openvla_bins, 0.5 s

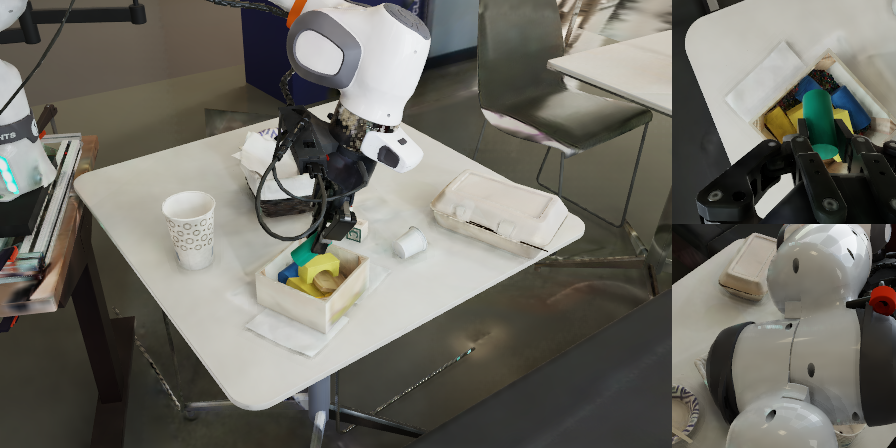R -28 24 948, -34 81 48, -24 -57 78, 28. Camera 684, 1 -82 -57

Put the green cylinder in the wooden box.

128 128 128 128 128 127 1
